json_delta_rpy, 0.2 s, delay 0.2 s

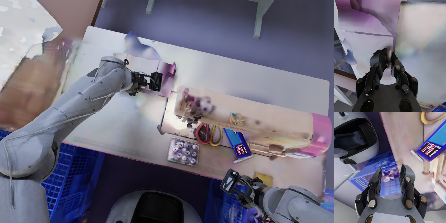R 279 -218 132, 7 20 -98, 94 -35 -1, 49. L 588 231 61, 27 -25 -93, -96 -9 -25, 10. Camera 297 90 916, 24 1 -97, 22 -97 5

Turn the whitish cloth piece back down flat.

{"right": {"grip": 0.42}, "left": {"position": {"x": -8.9, "y": -0.9, "z": 48.8}, "rotation": {"roll": -0.1, "pitch": -2.5, "yaw": 0.0}, "grip": 0.00}}
